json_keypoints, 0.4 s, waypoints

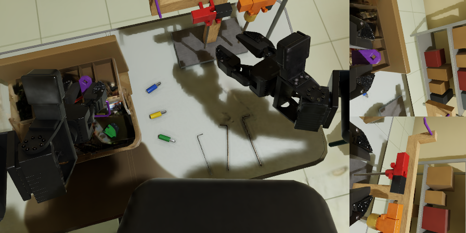R 437 -178 206, 87 30 -40, 32 -95 0, 46. L 398 172 224, 75 -14 -65, -22 -97 -4, 26. Camera 156 24 780, 23 -5 -97, -23 -97 0
{"right": {"points": [332.3, -213.2, 253.9, 426.0, -146.6, 206.4, 447.1, -208.8, 206.1]}, "left": {"points": [308.1, 189.6, 301.8, 392.8, 150.1, 223.1, 402.9, 194.9, 224.9]}}

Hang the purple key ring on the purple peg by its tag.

{"right": {"points": [332.1, -213.0, 253.9, 425.8, -146.3, 206.5, 447.0, -208.7, 206.1]}, "left": {"points": [325.4, 47.6, 278.7, 440.7, 30.7, 248.4, 442.1, 50.6, 249.3]}}
